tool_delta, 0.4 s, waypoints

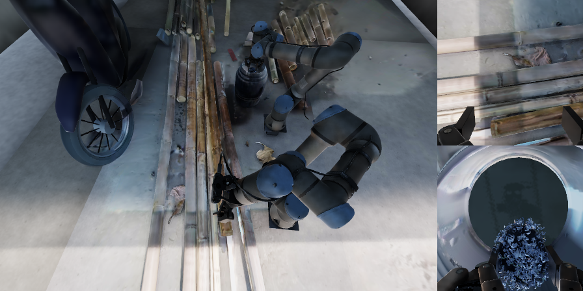R 255 869 1168, 0 100 0, 96 0 -26, 50. L -6 665 154, -48 88 5, 8 -1 100, 88. Camera 1191, 0 86 51, 100 0 0

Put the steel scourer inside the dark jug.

R481497635500500500461 L500500500500500500501
